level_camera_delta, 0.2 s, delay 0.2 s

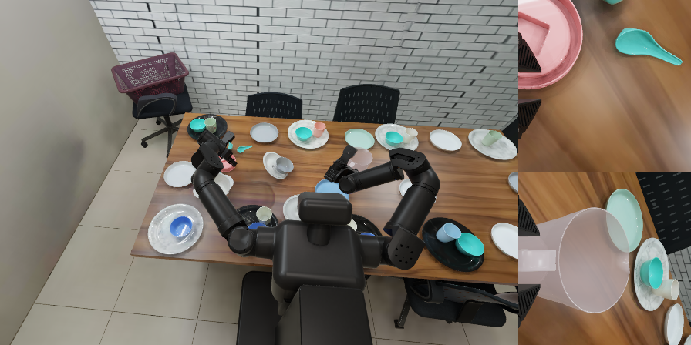R 481 1005 791, 54 61 57, 72 0 -69, 49. L -157 1132 924, 22 94 26, 76 0 -65, 27. Camera 1187, 0 80 60, 100 0 0

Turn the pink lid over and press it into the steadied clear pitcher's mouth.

R474461470500500500501 L501519500500500500499
